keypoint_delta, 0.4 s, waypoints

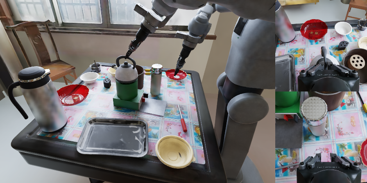R 233 450 845, -25 97 7, 29 0 96, 25. L -59 303 748, -55 82 15, 27 1 96, 8. Camera 599, 0 57 82, 100 0 0

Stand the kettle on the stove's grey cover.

R500499501500500506498500497 L500508500497499492501500508
